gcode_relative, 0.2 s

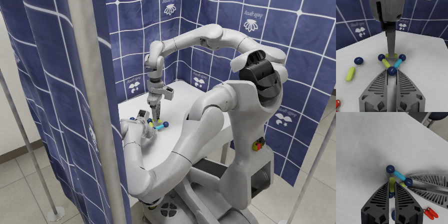R 462 63 49, 0 0 -100, -52 85 0, 16. L 420 127 26, 41 -67 -62, -85 -52 0, 31. Camera -465 763 889, 63 -53 -56, -65 -76 0

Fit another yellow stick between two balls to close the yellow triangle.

T1 G91 G1 X-0.1 Y0.4 Z-0.2 A0.0 B0.0 C0.0 S0.4
T2 G91 G1 X0.0 Y0.0 Z0.0 A0.0 B0.0 C0.0 S23.8
